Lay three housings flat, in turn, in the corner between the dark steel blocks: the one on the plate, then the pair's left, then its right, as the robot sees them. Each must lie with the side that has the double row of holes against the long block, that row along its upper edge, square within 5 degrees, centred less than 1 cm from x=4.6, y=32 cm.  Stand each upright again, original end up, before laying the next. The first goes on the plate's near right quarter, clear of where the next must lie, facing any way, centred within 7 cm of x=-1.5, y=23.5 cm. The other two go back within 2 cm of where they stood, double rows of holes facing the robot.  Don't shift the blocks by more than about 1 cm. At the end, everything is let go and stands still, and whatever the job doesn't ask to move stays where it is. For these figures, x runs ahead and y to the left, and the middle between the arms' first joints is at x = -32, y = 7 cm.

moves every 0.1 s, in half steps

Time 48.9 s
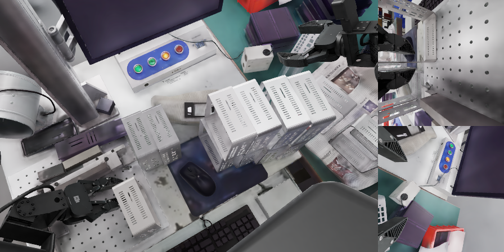C566 R562662382438560550561498579108e625635271 L455687282562571534452501588034e415619179

L445466471
L457476480
L460484514502496498500
L457484537506494493500
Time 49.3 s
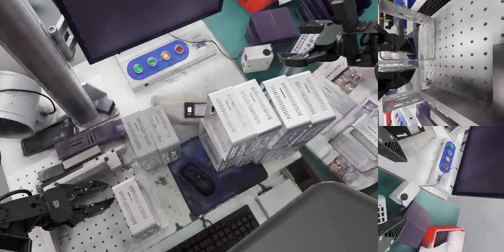C566 R562662382438560550561498579108e625635271 L446683281562570535450501587034e414615177

L453482547508492494500
L475484558504492493500
L495486569502492492500
L504484573504492493500
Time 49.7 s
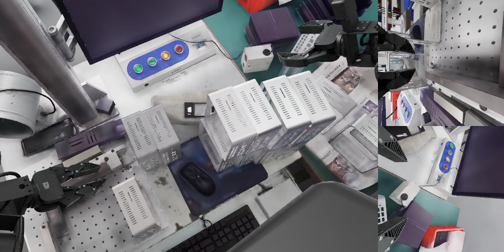C566 R562662382438560550561498579108e625635271 L442680293564565540445502584034e415620185

L507488571501496496500
L510490572496500499500
L512488572
L510488574500506502500
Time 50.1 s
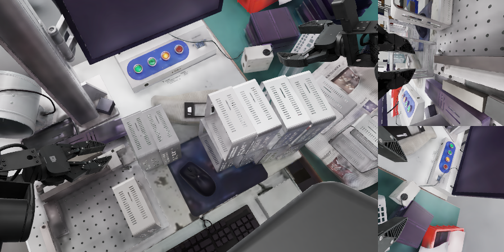C566 R562662382438560550561498579108e625635271 L444679307565565539445504584034e417625199

L510492566499510504500
L508490557499508506500
L504492548501508506500e496478554
L501496539501508506500e492472545
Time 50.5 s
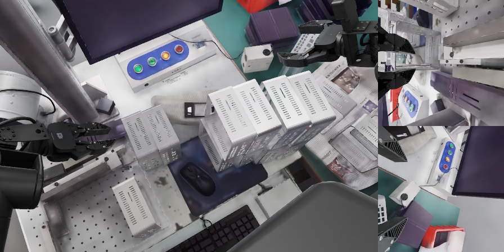C566 R562662382438560550561498579108e625635271 L446678318565568535451503587034e418624212

L497498530501506506500
L503496525501504504500
L500498516501504504500
L501500515e494482519
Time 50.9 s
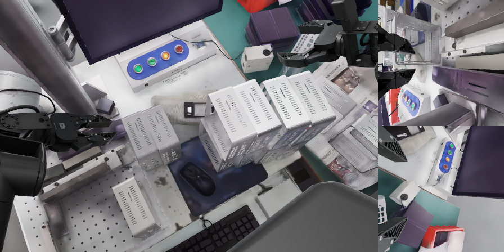C566 R562662382438560550561498579108e625635271 L446677322564569533453501588034e418622217

L501502515500504502500e494480519
L499504514499504504500
L503502515501502504500
L504502511
